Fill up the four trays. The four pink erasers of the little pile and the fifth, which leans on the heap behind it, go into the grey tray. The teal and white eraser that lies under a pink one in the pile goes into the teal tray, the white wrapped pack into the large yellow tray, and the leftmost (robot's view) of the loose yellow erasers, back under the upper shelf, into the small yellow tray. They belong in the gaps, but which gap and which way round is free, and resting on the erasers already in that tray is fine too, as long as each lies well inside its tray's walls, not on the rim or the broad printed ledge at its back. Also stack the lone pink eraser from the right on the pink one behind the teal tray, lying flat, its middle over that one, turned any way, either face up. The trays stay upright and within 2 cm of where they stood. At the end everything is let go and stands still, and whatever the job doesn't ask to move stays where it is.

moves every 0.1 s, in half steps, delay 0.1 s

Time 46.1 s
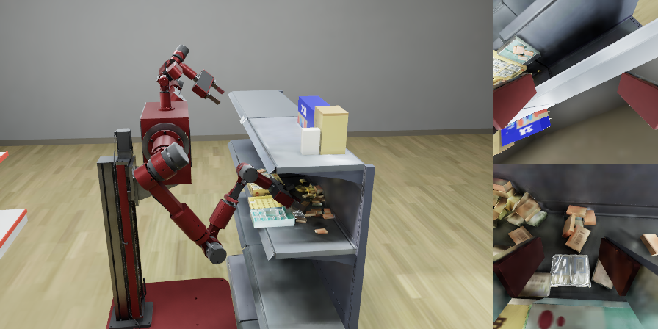C520 R559695657580558514518499402059e466714614 L469615817576564512517463591092e385599875

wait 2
R504510501499498508500
R508520501498498518500
R508522503498500518500
R505520505496500514500
R504522503497498508500
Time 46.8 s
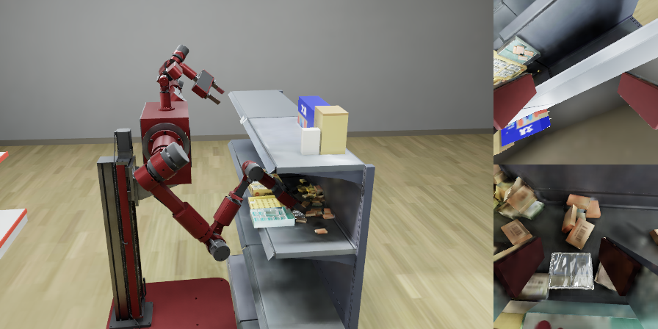C520 R560699658573566514519499402059e469712616 L469615817576564512517463591092e385599875

R502522500
R500518500
R500514500
R500508500500500500480
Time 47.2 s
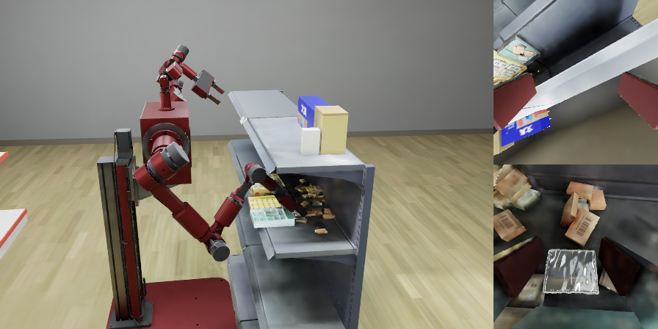C520 R561702658572568514520499402059e469712616 L469615817576564512517463591092e385599875

R500502500500500500480
R500500500502500500489
R500500500500500500489
R500500500500500500489
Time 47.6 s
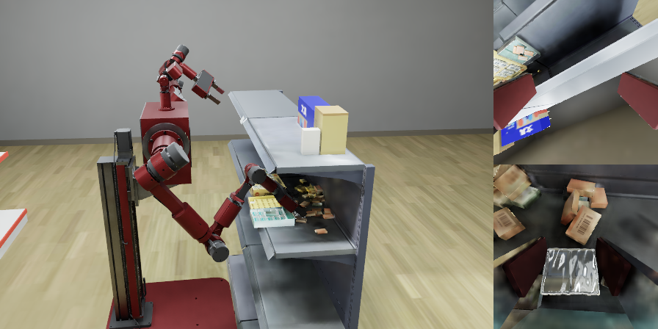C520 R561703658572568514520499402051e468713615 L469615817576564512517463591092e385599875

R500484500
R500470500
R484454496501500492490
R469442494502500484490
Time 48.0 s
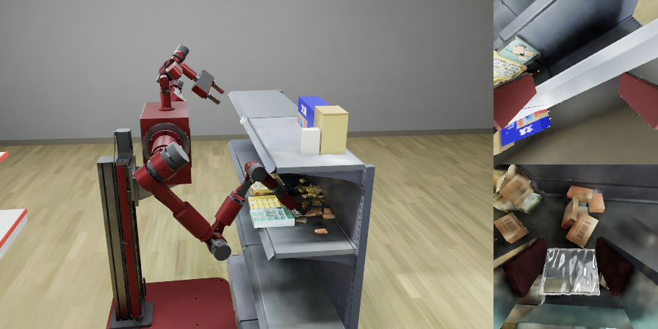C520 R560699658573567514520500402050e470712616 L469615817576564512517463591092e385599875

R465440493504500482490
R465442493504500482490
R480468497501500490490
R496494499
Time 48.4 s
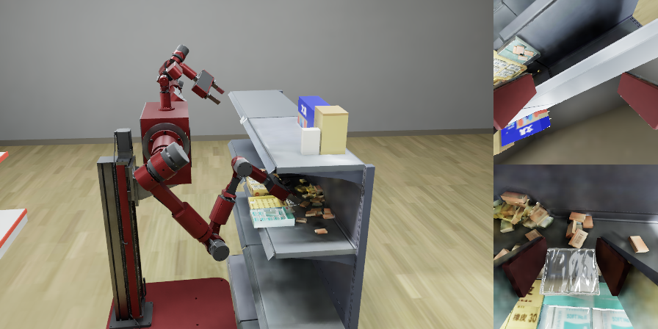C520 R554688657580558516519500402050e468713616 L469615817576564512517463591092e385599875

hold
hold
R498502516e499498508
R488506555502502502490e496492528
R476506602e493486552
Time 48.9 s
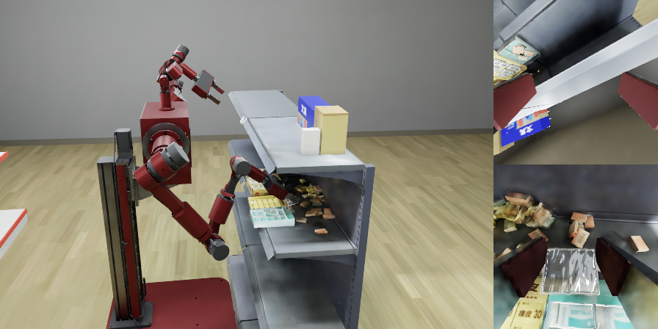C520 R553687658580558515519499402050e468713617 L469615817576564512517463591092e385599875

R462500640503500496490e487480567
R450488657503500490490e484474574
R443478650500500486490e484470574
R441470635500500482490e484470569
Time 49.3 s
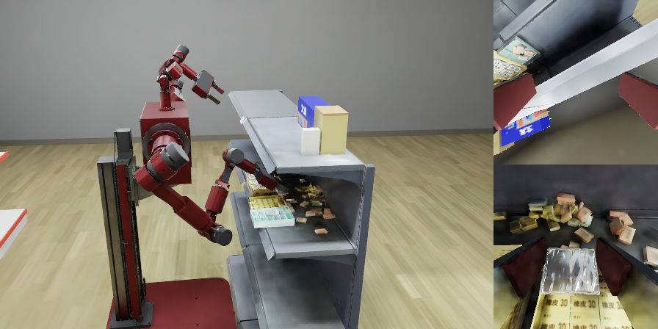C520 R545688685582556515517501402050e465709630 L469615817576564512517463591092e385599875

R447468606500500482490e485474552
R467478560500500488490e491484533
R487490522e496494512
R497498504
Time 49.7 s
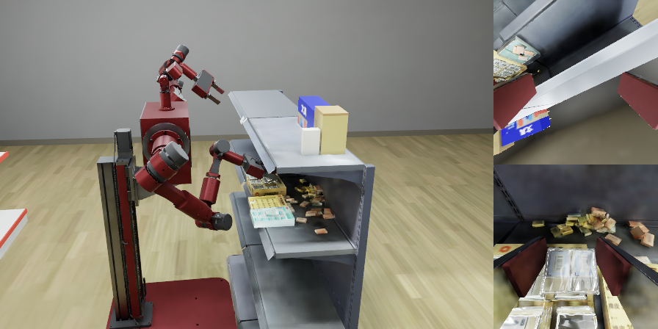C520 R534682707588546515517499402050e462704641 L469615817576564512517463591092e385599875

hold
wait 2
R506508503498500516490
R510518503496500532490
R510520503495500536490
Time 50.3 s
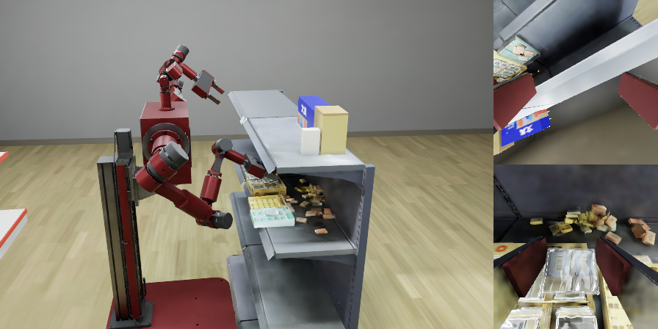C520 R536683707584552514517499401050e463702644 L469615817576564512517463591092e385599875

R508520503493500533490
R504522501497500520490
R502522502499500506490
R500514502
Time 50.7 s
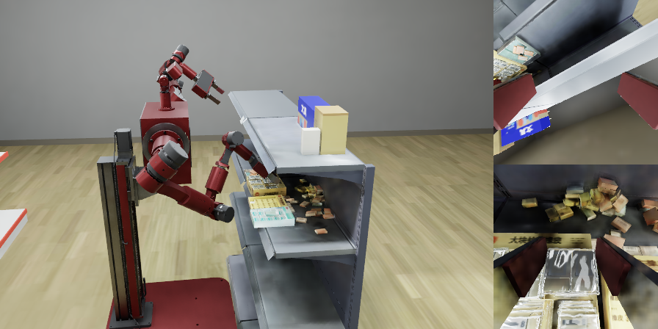C520 R537687708573568512517499402050e464695650 L469615817576564512517463591092e385599875

R500510500
R500510500
R500506500502500500514
R500502500500500500510
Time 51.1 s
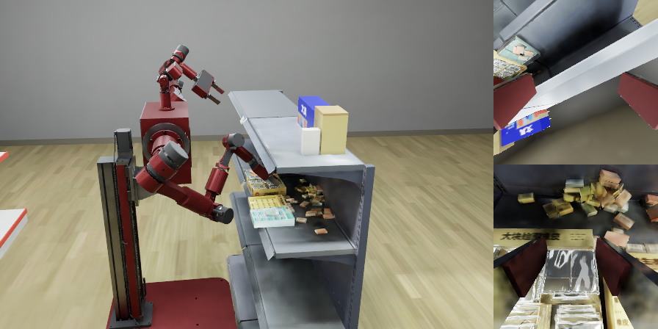C520 R537690708572568512517499401050e464696649 L469615817576564512517463591092e385599875

hold
hold
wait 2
R500484500
R500468500
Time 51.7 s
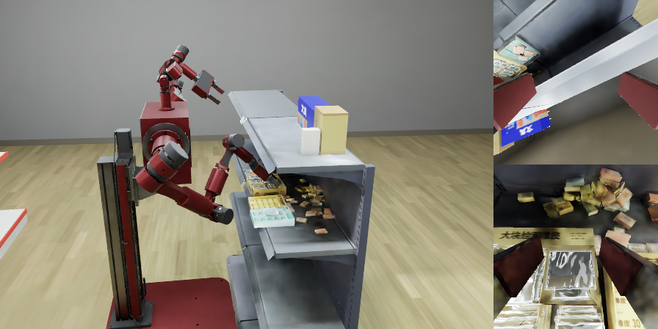C520 R537690708572568512517499401060e464697649 L469615817576564512517463591092e385599875

R498464500504500484489
R498466500506500469489
R496470499505498464485
R494470499505500464488
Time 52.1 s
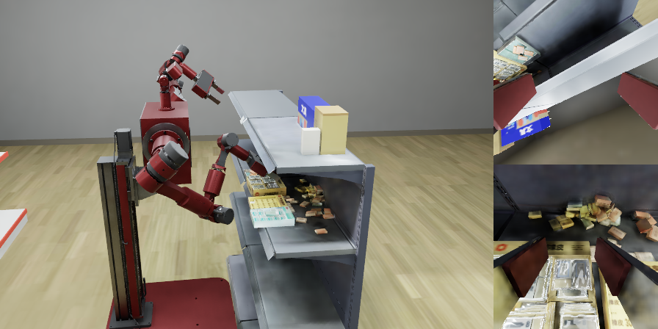C520 R537682708581557514517500402046e464698647 L469615817576564512517463591092e385599875

R498486498503500480500
hold
hold
hold
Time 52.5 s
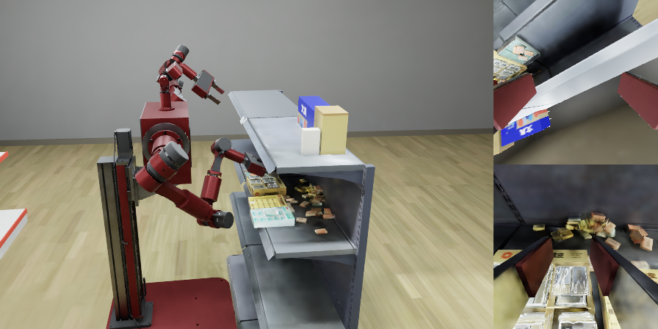C520 R536680708588546515517499402039e463702642 L469615817576564512517463591092e385599875

hold
R522508475502508502500e501502496
R569530409503530506500e501512480
R612556332503550508500e501522464
R619570284501558508500e501528452
R592570287497556508500e502524454
